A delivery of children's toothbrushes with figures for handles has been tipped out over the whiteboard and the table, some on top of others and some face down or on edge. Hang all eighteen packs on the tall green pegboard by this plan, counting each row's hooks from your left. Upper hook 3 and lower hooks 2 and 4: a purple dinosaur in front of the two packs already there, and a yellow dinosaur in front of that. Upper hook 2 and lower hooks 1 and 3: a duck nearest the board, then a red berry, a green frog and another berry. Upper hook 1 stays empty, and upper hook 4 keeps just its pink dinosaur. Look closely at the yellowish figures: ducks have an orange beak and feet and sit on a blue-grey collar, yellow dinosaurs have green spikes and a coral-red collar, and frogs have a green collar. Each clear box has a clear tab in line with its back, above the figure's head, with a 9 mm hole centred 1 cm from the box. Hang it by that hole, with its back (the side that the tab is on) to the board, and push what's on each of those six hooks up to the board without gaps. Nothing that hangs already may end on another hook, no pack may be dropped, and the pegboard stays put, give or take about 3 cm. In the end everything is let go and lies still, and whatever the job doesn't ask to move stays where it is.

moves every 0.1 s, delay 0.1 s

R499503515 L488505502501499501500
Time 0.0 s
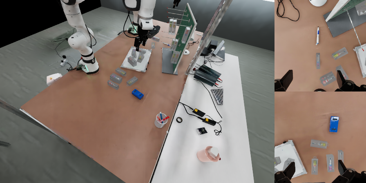C553 R510617435495600502446499416090e403549479 L617606646493600502442497419089e524548711

R498506529500499501500 L476511504
R497508543 L464515506501497502500
R496506537 L467510505
R494504539500500501500 L461508507501496501500
R492503539499500501500 L458507508501495501500
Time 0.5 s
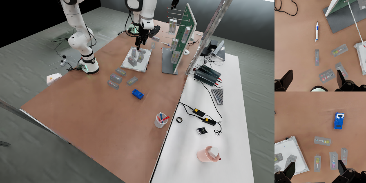C553 R511620445492600502448498415090e403549480 L611611647490599505443498418089e521548712

R491504544 L453509508501495502500
R491502535499501501500 L461507506500496502500
R490503536 L460510506500496501500
R490504537500501501500 L460513506500495501500
R490505543500501502500 L456516506500495501500
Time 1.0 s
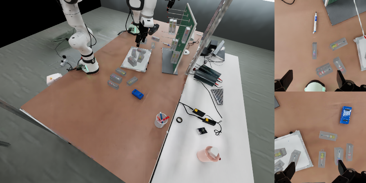C553 R511623459490599502450496414090e401549483 L600615649487599508446499416089e513547715

R492503535 L464512505499496500500
R492503537500501501500 L464514505499496499500
R491503539500501501500 L463516505498496499500
R490504545501501501500 L459519505499495499500
R490502536 L466515504499496499500
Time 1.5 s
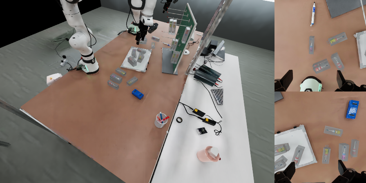C553 R510626473487599501451494413090e401549485 L589621650485598509449500414089e506547719

R489503538501501501500 L465516505499496498500
R489503539 L464517504498497498500
R489504545502501501500 L460520505498496499500
R490502536 L467515504498497499500
R491502537 L466515505498497498500
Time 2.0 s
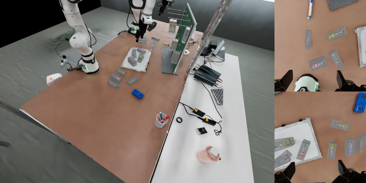C553 R509629488484599501453493412090e401549487 L578629652484598510452501412089e499547722

R491503539502501499500 L464516505498497498500
R491505545503501499500 L460519504498497498500
R492503536502501499500 L467515504498498498500
R492504537502502498500 L477508504498498498500
R492504539503502498500 L487501503497498498500
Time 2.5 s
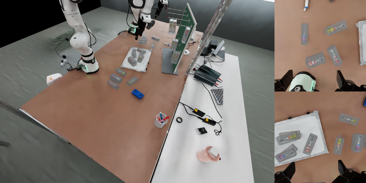C553 R507631502483598502455494411090e401549489 L568636653484598510453501412089e492548725

R492505544503502498500 L492497501497498498500
R492503534502502498500 L494496500497498498500
R492503536502502498500 L494496499497498499500
R492504539503502498500 L494497500
R491504542504502498500 L495498501
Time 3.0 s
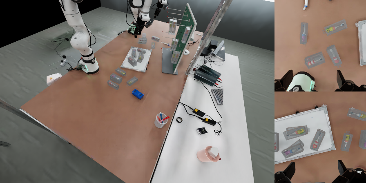C553 R506633515483599503456496410090e401549491 L566636653484598509454501411089e490549727

R492504535503502498500 L497499501
R493503531502502499500
R494502527502502499500
R496502525502503499500
R497502523502503499500
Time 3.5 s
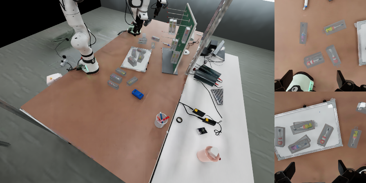C553 R504635527484599505456497410090e400549492 L565636654485599507455500411089e487550729

R498503520502503499500
R498503517502502500500
R499503515502502500500
R499503515503503500500
R500502515503503500500
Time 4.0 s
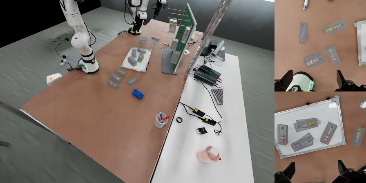C553 R502636533485599505457498410090e400549493 L565636654485599507455500411089e487550729

R500502515502503500500
R500502512502502500500
R500501510502502500500
R501501508502503500500
R501500506502503500500
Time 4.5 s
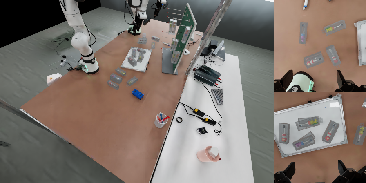C553 R502636535484599506457498410090e401549493 L565636654485599507455500411089e487550729

R502500506502503499500
R501500506502503499500
R501500505 L501499499
R500500503 L501498499
L501498499
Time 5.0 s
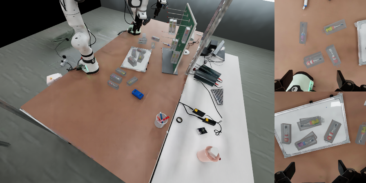C553 R503636537485599508454500411090e401549493 L565637654485599507455500411089e488550728

L501498499
L501498499
hold
hold
hold
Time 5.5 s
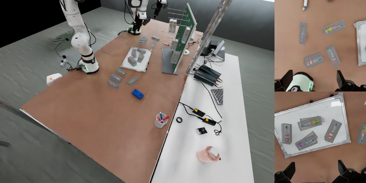C553 R503636537485599508454500411090e401549493 L565636653485599507455499411089e488550728

hold
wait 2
R499505505501492500487
R500510511502484499487
R500516514502477499487
R501521514501473498500
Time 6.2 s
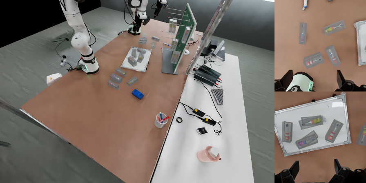C553 R502637539485599508460501408077e401549493 L565636653485599507455499411089e488549728

R502524512500471499500
R503526508498470499500
R504527506497470499500
R505527506496470499500
R505527507496470500500
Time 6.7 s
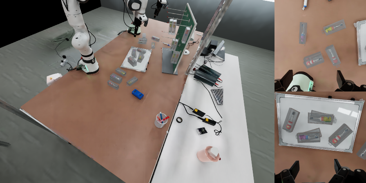C553 R501645545484599505491503400076e405550495 L565636653485599507455500411089e488549728

R505527507496470500500
R506526508496470500500
R507526508497470501500
R507526509497469501500
R508526510497469501500
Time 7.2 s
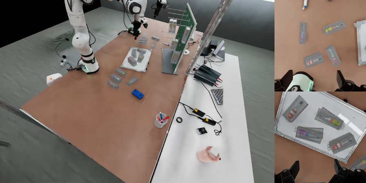C553 R499655549483599496525501403076e410552496 L565636653485599507455500411089e488549728

R509526512497469501500
R509526513497470501500
R510525514498470501500
R511525515498470501500
R512526515498470501500
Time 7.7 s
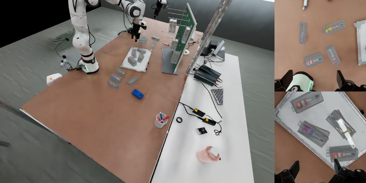C553 R498665555485598489556500417076e416555499 L565636653485599507455500411089e488549728

R512526516498470500500
R512527516498469500500
R511528517498469500500
R511528517498469500500
R511528516498470501500
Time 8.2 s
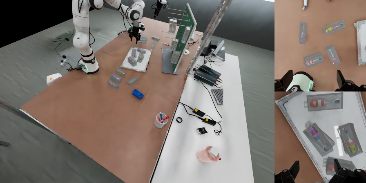C553 R498675561489598483581499441076e422558501 L565636653485599507455500411089e488549728

R512520511498478501500
R512518510498480501500
R513516508498480500500
R513516508498480500500
R512513507498484500500
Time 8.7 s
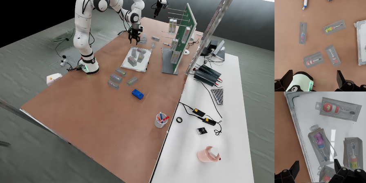C553 R498683565493598480593499463076e427561504 L565636653485599507455500411089e488549728

R511512505498486500500
R512510503498487501500
R512510502498487501500
R512510502498487501500
R512511503498488500500
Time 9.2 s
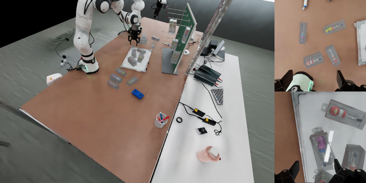C553 R497687566494597478597500476076e429563505 L565636653485599507455500411089e488549728

R512511503498488500500
R512509503498490500500
R512506502499492500500
R512503501499494500500
R512501501499495500500
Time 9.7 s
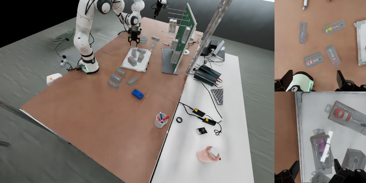C553 R497690567495597477599501483076e431565506 L565636653485599507455500411089e488549728

R512501500499495500500
R512501500499495500500
R510501500499496500500
R506502499
R503501498
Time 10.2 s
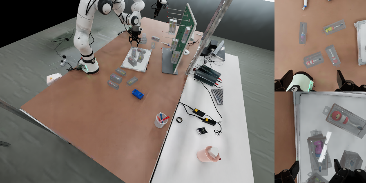C553 R500690568497597477599500487076e432565506 L565636653485599507455500411089e488549728

R500500497
R499498497
R498497498
R498497498
R499498499
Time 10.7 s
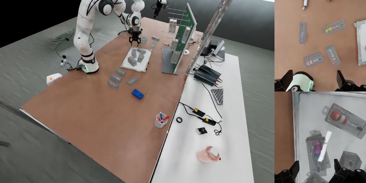C553 R501691567496597476599501488076e433566506 L565636653485599507455500411089e488549728

R499498498
R499499498
R499499499
R499499499
R499499499
R499499499
R499499499
R499499499
R499499499
R499499499
R499499499
R499499499
R497512497499498500500
R496523495499496500500
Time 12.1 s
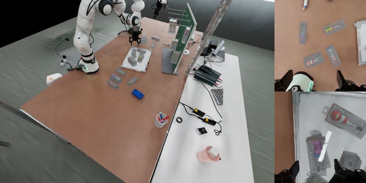C553 R501690567496597476599501488076e433566506 L565636653485599507455500411089e488549728

R495528495500495500500
R497532497501496500500
R500532498502498500500
R503531499
R504528501
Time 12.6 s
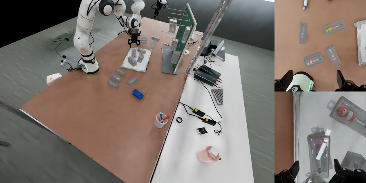C553 R498696564497596474600501492076e434567506 L565636653485599507455500411089e488549728

R504525502
R503522503
R503519504
R503518504
R503519504
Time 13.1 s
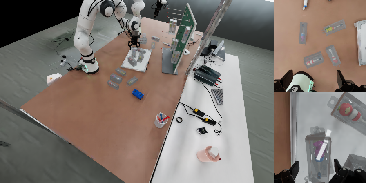C553 R499701563497597474600501493076e436569506 L565636653485599507455500411089e488549728

R503519504
R503518504
R502516505
R502513505
R502512505
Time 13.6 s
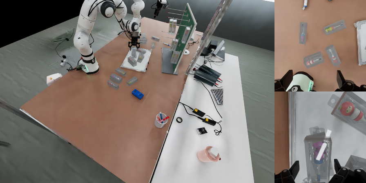C553 R499703562497597474600502493076e437570506 L565636653485599507455500411089e488549728

R503511505
R503511505
R502511504
R501508504
R500505503500501499460
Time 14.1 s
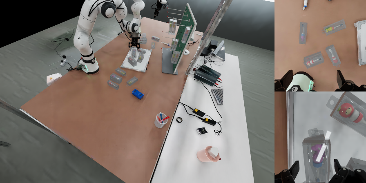C553 R499706563497597476600501493076e438570506 L565636653485599507455500411089e488549728

R500501502500500499460
R501498502500500499460
R501497500500500500460
R501497500500500500460
R501497500500500500460
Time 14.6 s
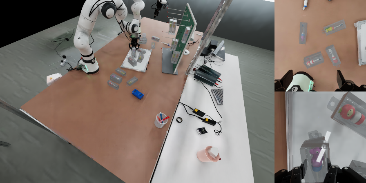C553 R499707564498597476600501492046e438571507 L565636653485599507455500411089e488549728

R501497500500500500460
R501497500500500500460
R501497499
R501497499
R501498499
R500498499
R500498499
R499498499
R499498499
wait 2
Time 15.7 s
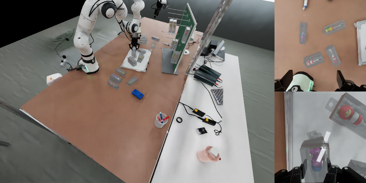C553 R500706564498597476600500492046e438571507 L565636653485599507455500411089e488549728

R498500499
R498500499
R498500499
R498500499
R498500499
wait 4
R499485500 L504507507501492498487
R499470500 L508513513502485496487
R499471500 L507513513502486497487
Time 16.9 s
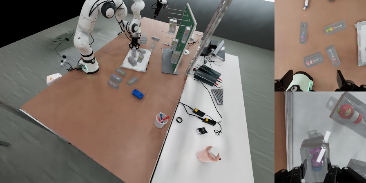C553 R499705563498597476600500492046e438570507 L566636654485599508458501409083e488550728

R506470502501505494490 L505515512501484495500
R513473503501510488490 L502516510501481493500
R520477503503515484490 L499516507501478490500
R526479504504518481490 L497516507500476489500
R533481505505518478490 L494516505499475489500
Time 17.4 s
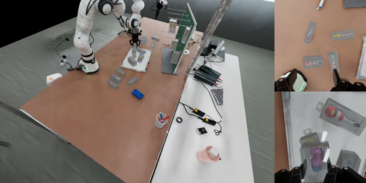C553 R503694565504597477598492483046e432566506 L568640657489599508481506402076e485551728

R537482505505518477490 L493515505498475489500
R538483506506517477490 L492514503497474489500
R538483507507517478490 L491514501496474489500
R538483508509517478490 L490514499494474490500
R538482508510517478490 L490514499493474491500
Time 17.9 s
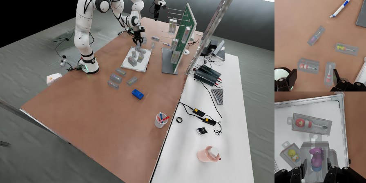C553 R516687566523595479587470461046e429563506 L566645659501600508514508401076e475554729

R538483509510517479490 L490514499493474491500
R537483509511517479490 L491514500493473492500
R536484510512517480490 L492514500493473492500
R537484511512517480490 L493514500492473493500
R536484512513516480490 L494514500492473494500
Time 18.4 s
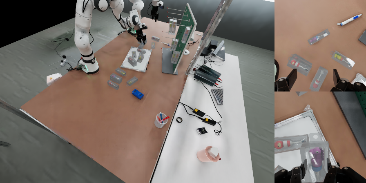C553 R529680567541589483567457439046e428563507 L564649660510599506546501411076e465560729

R536485513513516480490 L495515500492473494500
R534486513514516481490 L496515501492473495500
R533487513515516481490 L496515501492473496500
R533489514515515482490 L497515501491473497500
R532491514515515482490 L498515501491473498500
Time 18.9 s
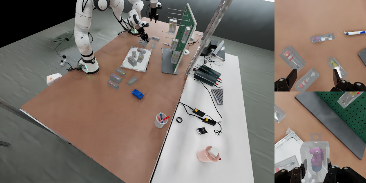C553 R539673568558580484540455420046e427563509 L562654661514599505573493432076e459564728

R532493515516514482490 L499515502492473499500
R531495516516514482490 L500515503492473500500
R530498516517513482490 L501516502492473501500
R530500516517512483490 L502516502492473501500e491508482
R529501516518512483490 L503517503493472502500e493506480
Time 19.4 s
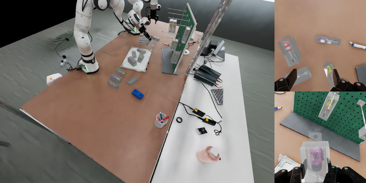C553 R548666569571568483513464408046e427564511 L562660662512599503592490461076e456566724

R529502516518511483490 L503518503494472502500
R528502515519510483490 L505518504494472502500
R528503513519510483490 L505518503494473503500
R529504511519509483490 L505520503494473504500
R531505510519508482490 L506522502494473504500
